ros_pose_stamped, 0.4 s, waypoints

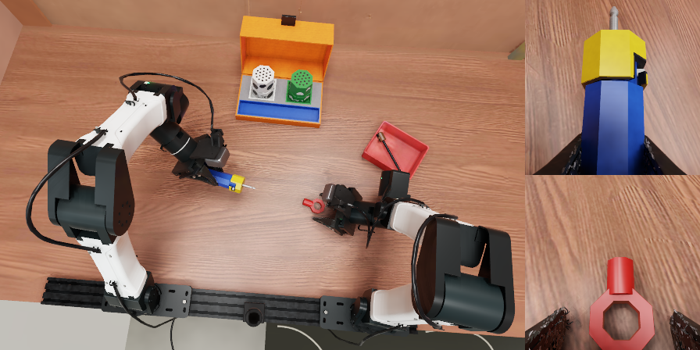R 246 -149 13, 20 78 -59, 97 -26 -2, 64. L 284 113 93, -36 -62 -69, -93 25 26, 32. Camera 56 -8 814, 32 2 -95, 7 -100 1
right_pose: {position: {x: 0.2462, y: -0.1488, z: 0.0134}, orientation: {x: -0.709, y: -0.540, z: -0.355, w: 0.282}}
right_gripper: {position: 0.0638}
left_pose: {position: {x: 0.2836, y: 0.1132, z: 0.0929}, orientation: {x: 0.600, y: -0.697, z: 0.128, w: 0.370}}
left_gripper: {position: 0.0320}

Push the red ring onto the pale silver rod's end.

right_pose: {position: {x: 0.2487, y: -0.1488, z: 0.0134}, orientation: {x: -0.709, y: -0.542, z: -0.355, w: 0.278}}
right_gripper: {position: 0.0461}
left_pose: {position: {x: 0.2835, y: 0.1131, z: 0.0928}, orientation: {x: 0.600, y: -0.698, z: 0.128, w: 0.370}}
left_gripper: {position: 0.0000}
